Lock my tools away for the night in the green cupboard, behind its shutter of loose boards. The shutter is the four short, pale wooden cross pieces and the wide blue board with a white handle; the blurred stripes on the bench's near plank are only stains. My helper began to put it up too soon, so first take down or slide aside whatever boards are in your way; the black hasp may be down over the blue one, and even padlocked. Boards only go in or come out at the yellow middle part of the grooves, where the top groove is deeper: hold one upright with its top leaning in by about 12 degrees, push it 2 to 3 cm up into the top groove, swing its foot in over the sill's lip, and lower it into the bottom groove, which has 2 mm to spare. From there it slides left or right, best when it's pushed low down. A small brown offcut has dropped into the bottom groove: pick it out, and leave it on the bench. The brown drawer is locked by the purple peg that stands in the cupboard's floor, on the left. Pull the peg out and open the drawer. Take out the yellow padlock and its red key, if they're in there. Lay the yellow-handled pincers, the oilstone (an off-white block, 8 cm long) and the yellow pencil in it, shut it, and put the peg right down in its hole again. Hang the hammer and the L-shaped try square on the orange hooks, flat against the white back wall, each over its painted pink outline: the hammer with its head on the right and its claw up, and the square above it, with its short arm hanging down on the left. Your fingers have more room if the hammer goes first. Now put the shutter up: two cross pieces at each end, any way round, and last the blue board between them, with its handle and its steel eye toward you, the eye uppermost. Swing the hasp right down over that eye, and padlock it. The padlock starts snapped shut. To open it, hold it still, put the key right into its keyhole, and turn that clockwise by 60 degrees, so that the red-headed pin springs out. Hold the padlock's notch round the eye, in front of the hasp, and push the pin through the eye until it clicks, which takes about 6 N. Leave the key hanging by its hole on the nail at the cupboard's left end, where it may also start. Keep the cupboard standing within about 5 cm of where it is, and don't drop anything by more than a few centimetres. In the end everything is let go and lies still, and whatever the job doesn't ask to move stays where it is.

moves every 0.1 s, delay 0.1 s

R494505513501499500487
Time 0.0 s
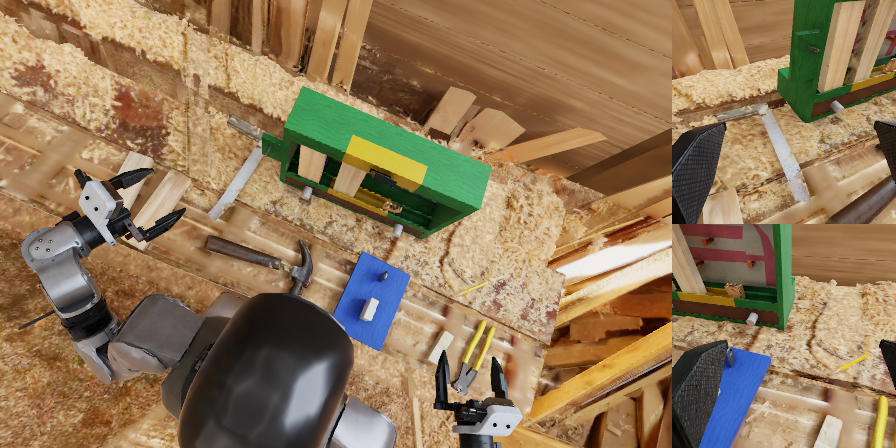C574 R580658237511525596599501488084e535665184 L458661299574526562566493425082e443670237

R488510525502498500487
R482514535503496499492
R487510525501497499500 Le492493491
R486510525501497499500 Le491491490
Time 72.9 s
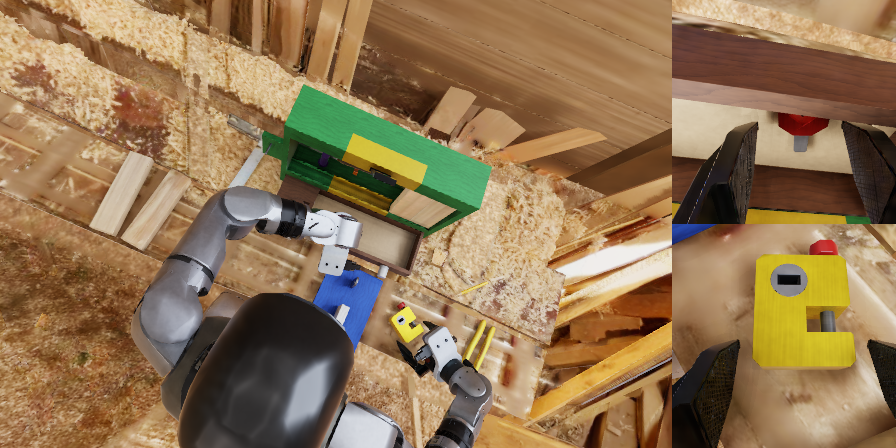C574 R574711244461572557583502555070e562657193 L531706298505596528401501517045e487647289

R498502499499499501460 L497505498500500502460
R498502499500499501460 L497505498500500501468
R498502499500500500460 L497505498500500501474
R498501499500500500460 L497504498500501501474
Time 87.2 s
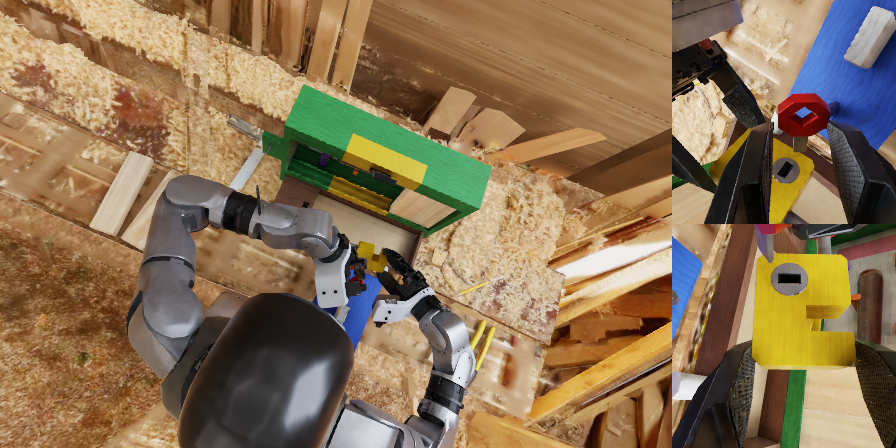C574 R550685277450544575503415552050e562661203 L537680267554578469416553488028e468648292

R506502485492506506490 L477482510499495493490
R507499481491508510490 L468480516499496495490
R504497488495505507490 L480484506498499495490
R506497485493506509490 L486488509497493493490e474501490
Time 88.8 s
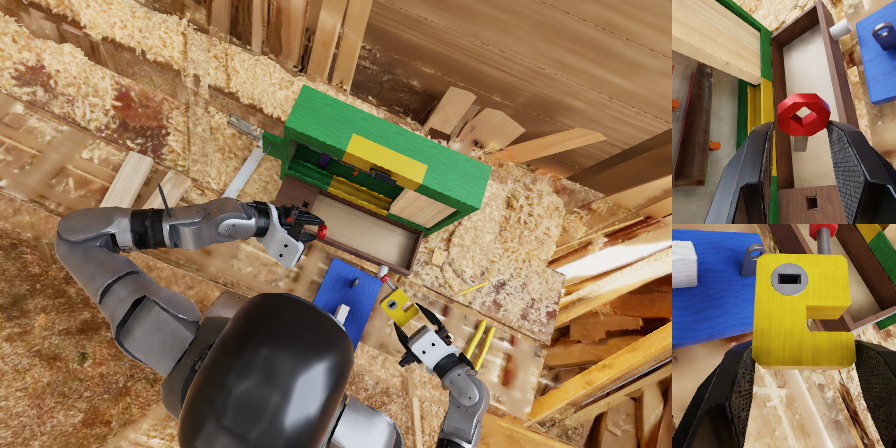C574 R565690252463558572573470561050e559650183 L519677290586550510473563427028e436649276

R512535480483515512490 L491497519494479491490e493511484
R512538480483515512490 L491495520494479491490
R512538480483515512490 L490495520494480492490
R507531484487510508490 L489495518492480492490
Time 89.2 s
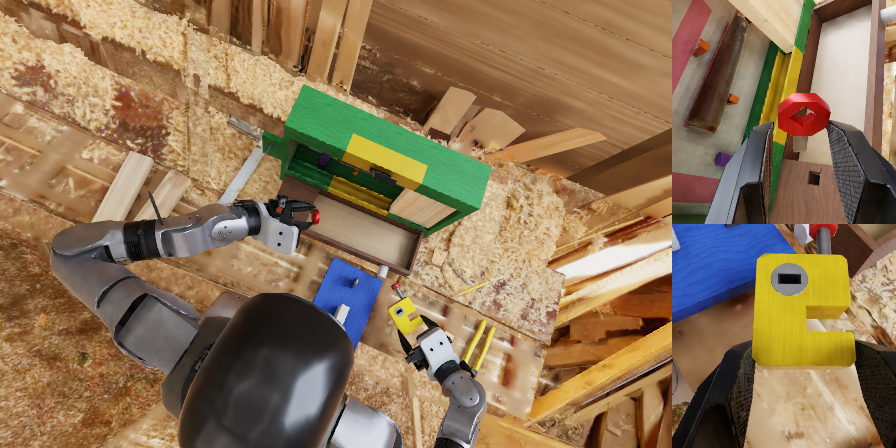C574 R569700248468565569585488551050e558652184 L517677296586544526494558419028e435652272

R501523488492505505490 L489495517492480492490
R497517492497500502490 L487495516492479492490
R498516493 L486495515492479492490
R498516494 L485495514491480492490
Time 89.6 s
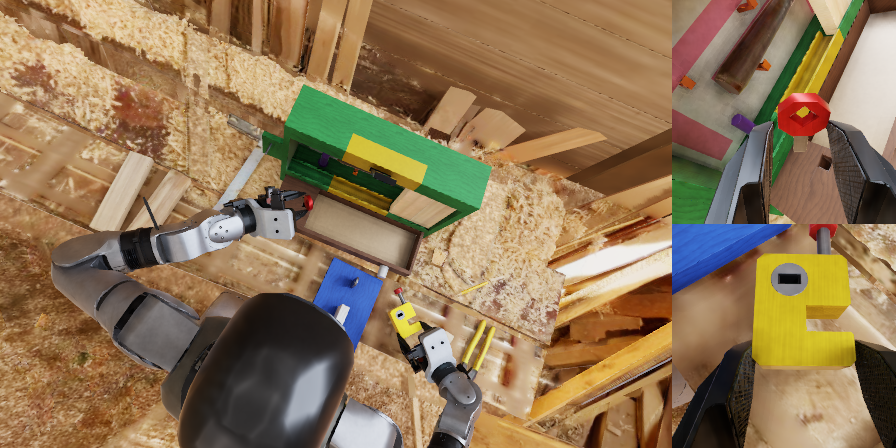C574 R571707247470568567589496545050e558655186 L513676302580540544523547415028e434656268

R497516493497498500490 L485495514491480493490
R496512493497498500490 L484495513491480493490
R496507493497498500490 L484495512491480494490
R497503494498498500516 L483496511490480494490
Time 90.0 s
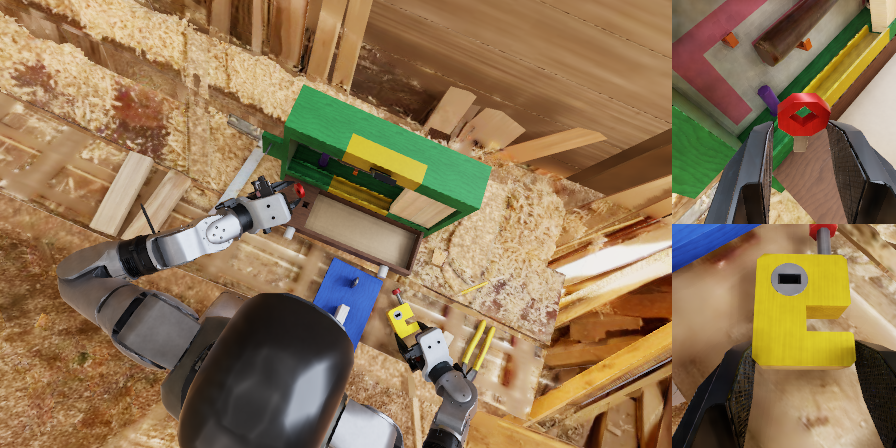C574 R571711246470568566589496545050e558656188 L509674307571539558547534419028e435660265

R497503494498498500516 L482496511490480494490
R500495488498498500514 L481495510490481494490
R503489481 L481494510490481494490
R506482478e498488487 L482494510490481495490
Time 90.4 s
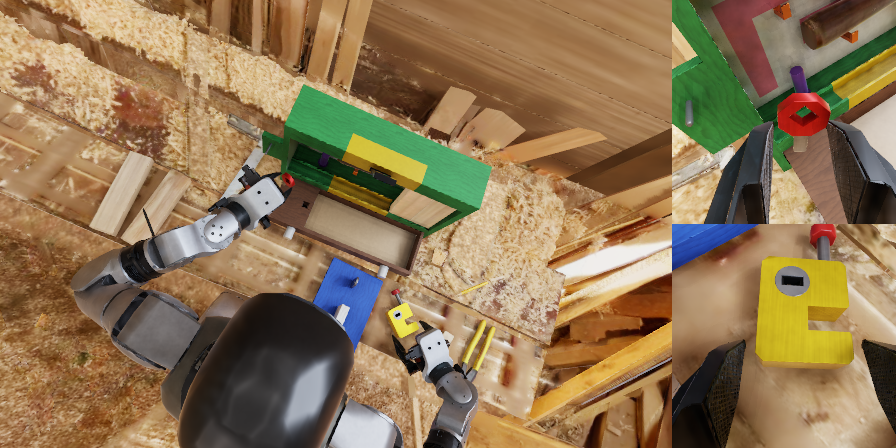C574 R571709244469569565589497545064e558655187 L504673311560542568567520429028e439665263

R507482481e498490489 L483496508491483496490
R506486486 L486498505493488498490
R502493491 L486499504493488498490
R500497494 L487498505494488497490e506502504
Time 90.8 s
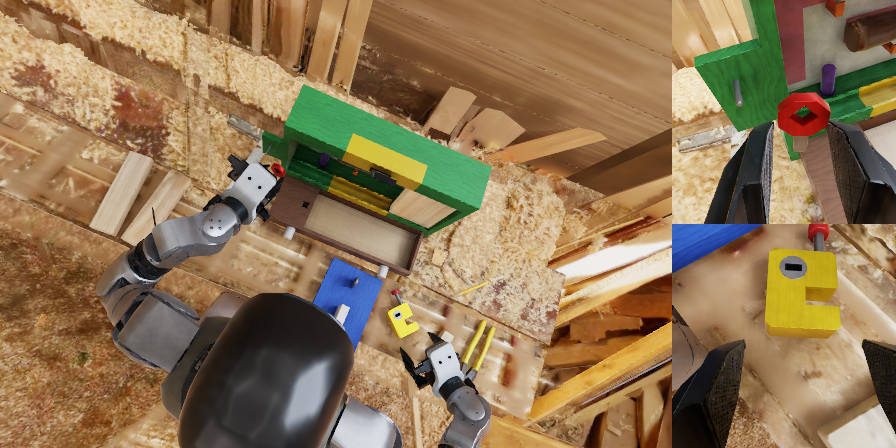C574 R573704240469569566589496545064e557653184 L501671314551546573579510439028e444668263

R499500495 L487500504493488497490e502499504
R499501494 L490501503495492499490
R499501494 L494499502496494498490
R499501494 L494499502497494498490
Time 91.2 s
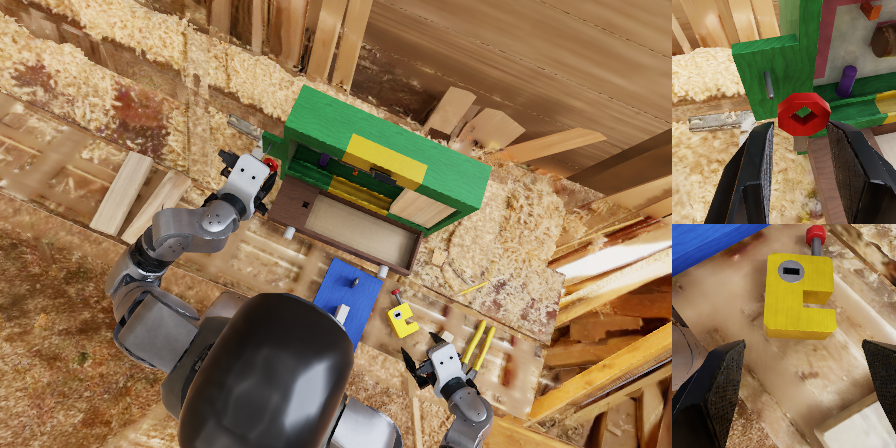C574 R573704240469569566589496546064e557652183 L498670316543549576586503449028e447669265

R499501496 L493500502497494498490
R500501498 L493501501496494499490
L493500502496494499490
L495500501496494499490e498497504
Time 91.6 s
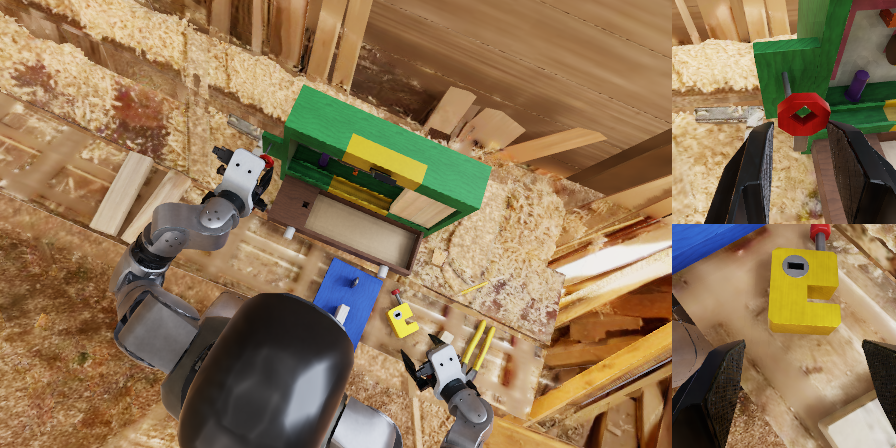C574 R573704239468569565589497546064e557652183 L496669317539551577590499456028e448669266

L495501500497495499490e496497502
L498501499
L500502498
L499502498
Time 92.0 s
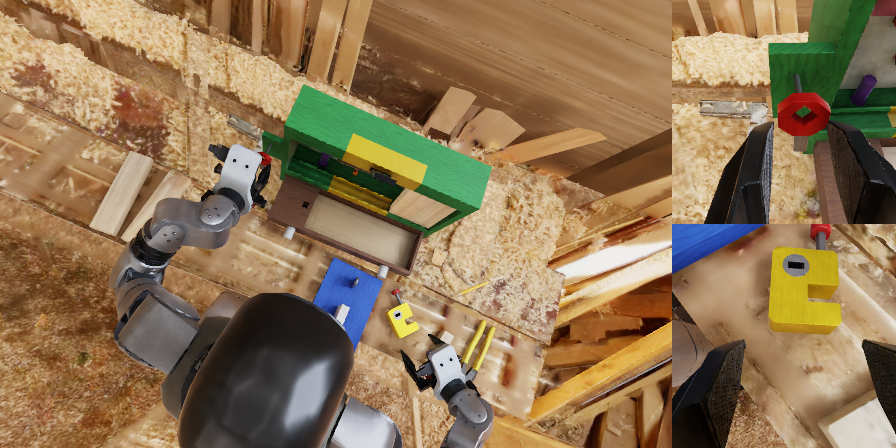C574 R573704239469569565589497546064e557652183 L495669318536552577591496460028e447668267

L499502498
L499502498
L499502499
hold
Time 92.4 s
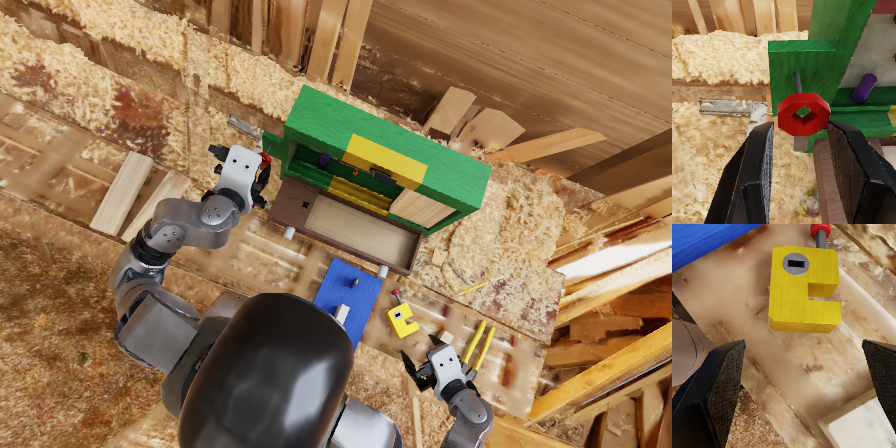C574 R573704239469569565589497546064e557652183 L495669317536553577591496460028e447668267

hold
hold
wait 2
R506495503500507501466 L501499503501498501490
R513491507499515502466 L501498506501496501490
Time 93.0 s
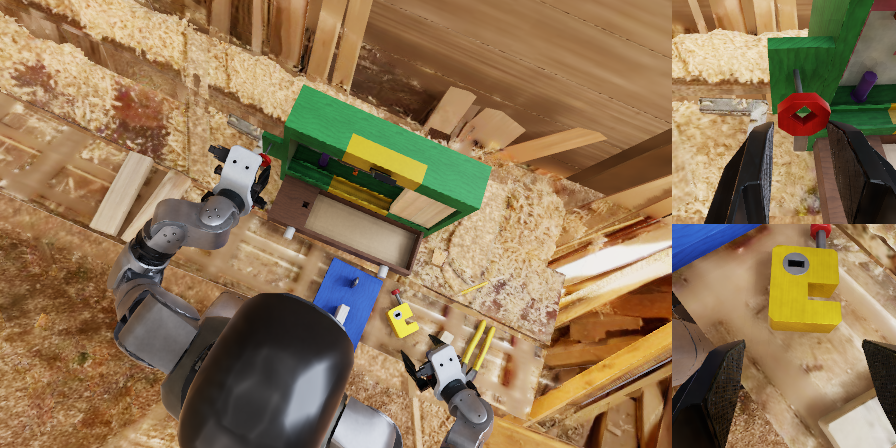C574 R574704238469570565589497545053e557651183 L495669317536553577591497460028e447668267

R518487511499522502477 L502498505501496501490
R519486513499524502495 L501500503
R519486513500524502500 L502501504
R519487513500523502500 L503501507
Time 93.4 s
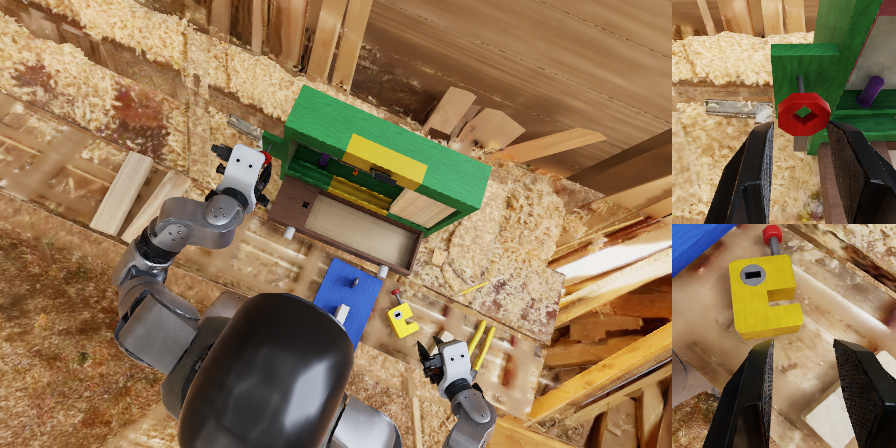C574 R580700242486571569598500520032e557650181 L495669319532553579593499463028e449668268

R519488513499523502500 L504502509
R518490512499523502500 L505502510
R517491512499524502500 L505502510
R517491513499524502500 L505502510
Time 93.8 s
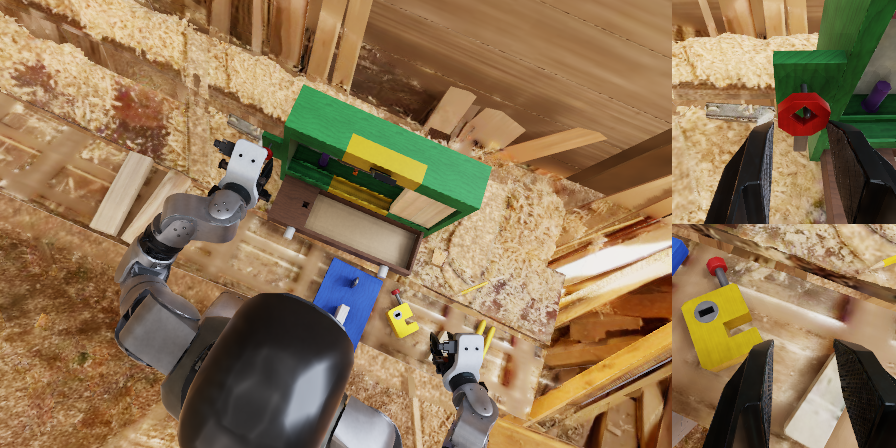C574 R587697246504572569600501493032e557650182 L496670322532553579593499463028e450668269

R516493512499524503500 L504501507
R516495512499523502500 L503500504
R515497512499523502500 L502499501
R515498512498523502500 L502499501
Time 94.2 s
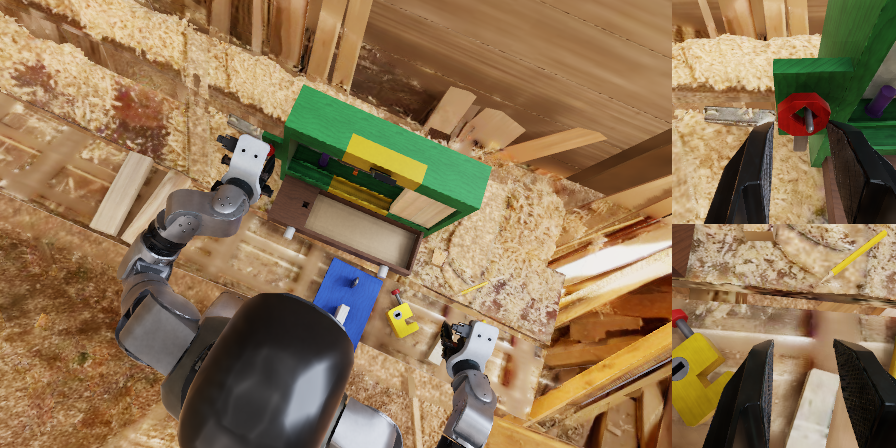C574 R593695251522573565594502466032e558655186 L497671323531553579593499463028e450668270

R513501511498523502500 L502498501
R512503511498523502500e496527531 L502499501
R511505512498523501500e493528535 L501499500
R512506513498523501500
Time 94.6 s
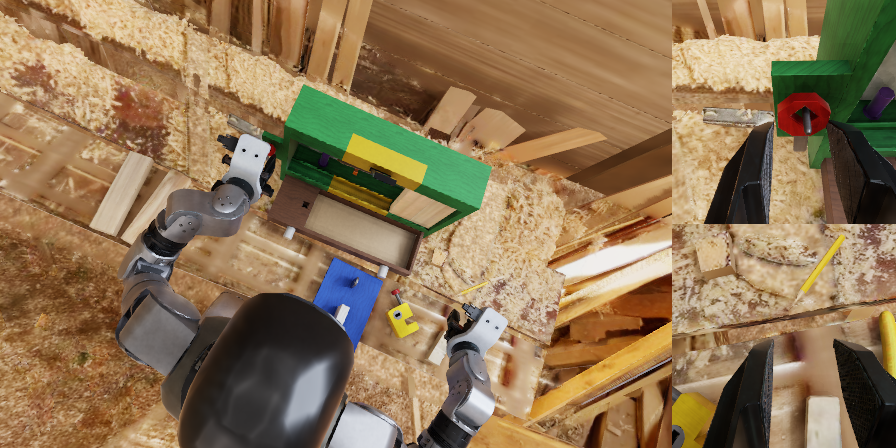C574 R598696256535574557583504444032e557661194 L497670323532553579593499463028e451668270

R513509511497523500500
R512512512497523500500
R510511513497521500500
R509509512497518500500
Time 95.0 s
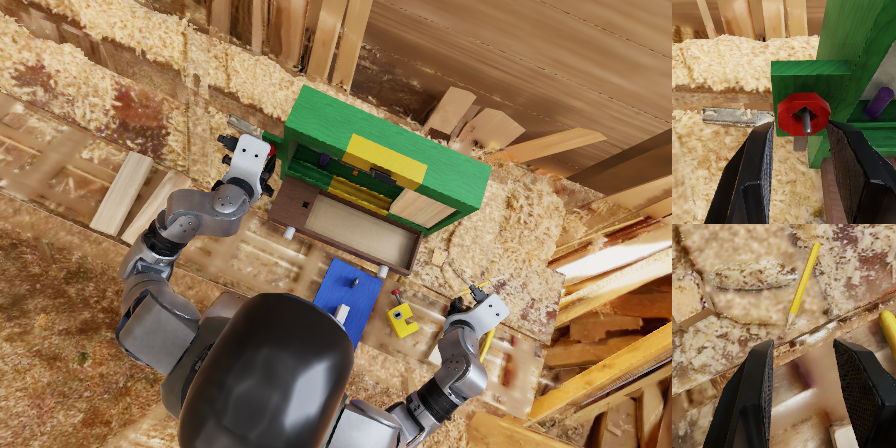C574 R603700261550576542562503421032e554669208 L497670323532553579593499463028e451668270

R508507510498515499500
R505503508499508499500
R503501509499506499500
R503499510500505499500
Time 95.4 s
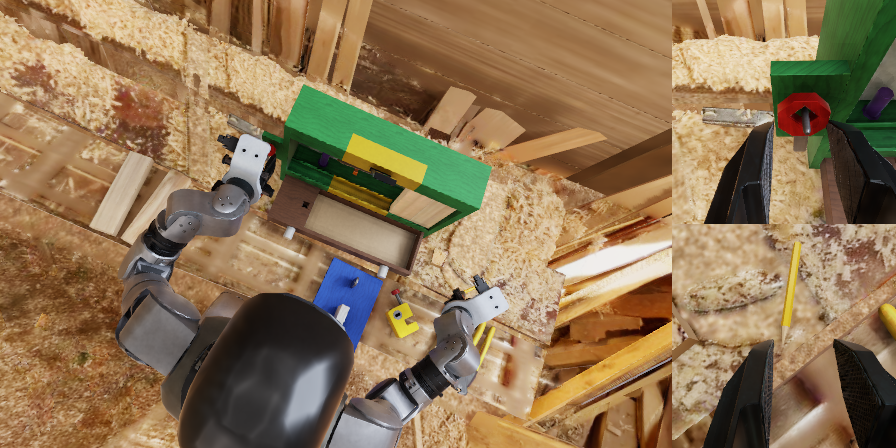C574 R605702262555577533550501414032e552671216 L497670323532553579593499463028e451668270

R502499512500506498500
R502500511500505498500
R501499512500504499500
R502498512501504499500
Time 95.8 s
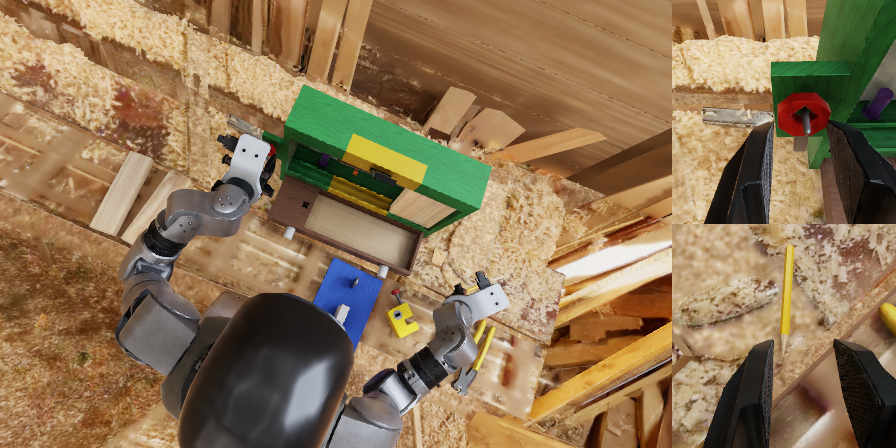C574 R607704263558577526542499409032e552671219 L497670323532553579593499463028e451668270

R500499513501504499500
R500498511
R499496510
R499495510
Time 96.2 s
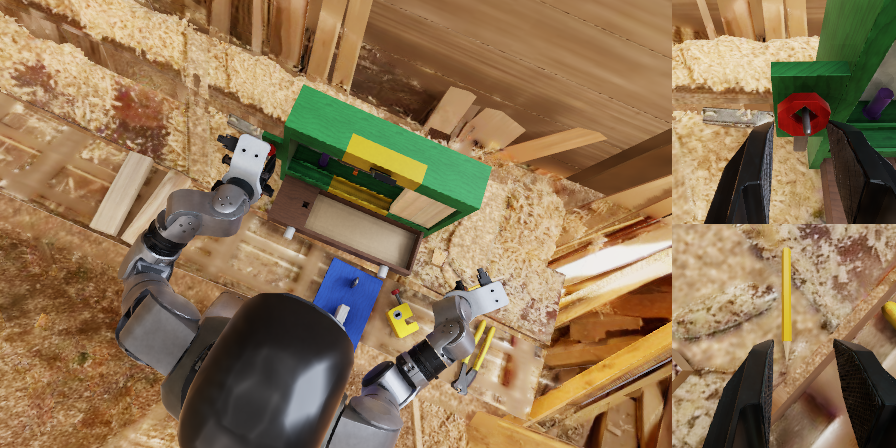C574 R608705264559578523537499407032e551671222 L497670323532553579593499463028e451668270

R498494510
R498494510
R498494511501498498500
R498495509
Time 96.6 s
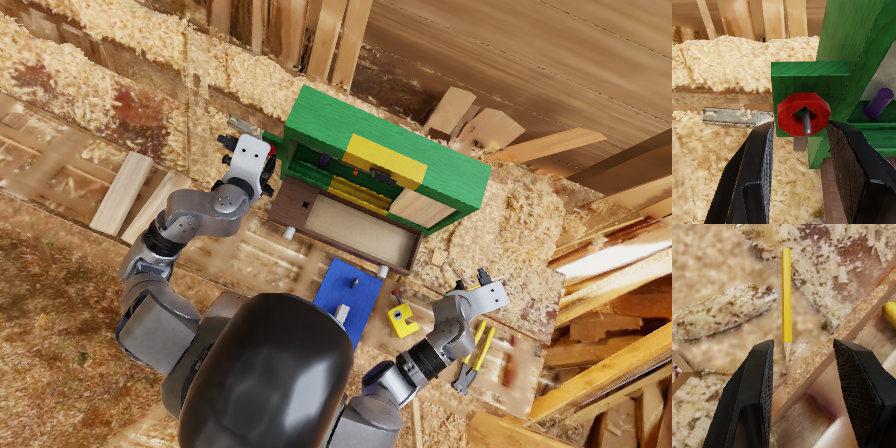C574 R608704265559577523537499407032e551671222 L497670323532553579593499463028e451668270

R498496506
R499498503
hold
hold
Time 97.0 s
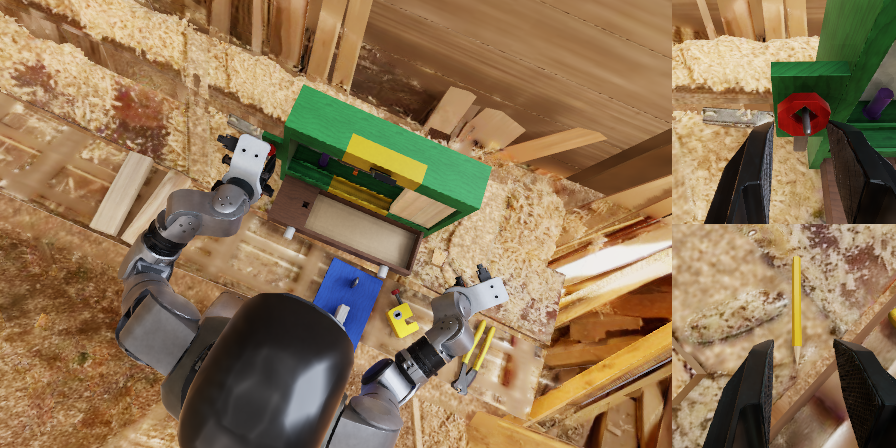C574 R608703266560576524538499408032e551670223 L497670323532553579593499463028e451668270

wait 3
R506507503
R512514505 L500501500
R517520506 L500501500500500500517
R519522505 L500501500500500500517
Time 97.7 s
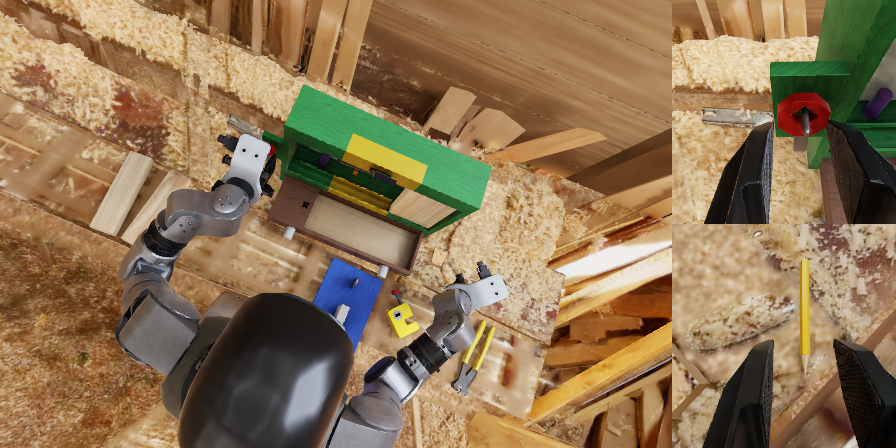C574 R610707269559577525539500408032e553669224 L497670323532552579593498463028e451668270

R515518503 L496495491500500500515
R512514501 L492489481
R507508499 L499494475502502498500
R505503498 L508501475504504496500
